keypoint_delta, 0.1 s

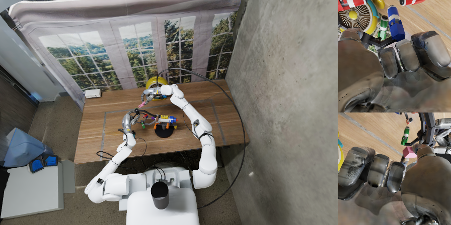R -210 1107 811, -39 84 -37, 44 -19 -88, 14, tips -33 -154 235, -33 -175 236, -11 -149 138, 8 -150 135, 27 -154 126. L -267 1181 762, 55 47 69, -81 9 58, 26, tips -53 149 232, -52 184 233, -27 152 133, -6 155 129, 17 164 122. Camera 1406, -1 84 55, 100 1 0

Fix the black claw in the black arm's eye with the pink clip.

R500500500506497488494503512t500500500r500500500 L500493500521497485479502515t500500500i500500500r500500500
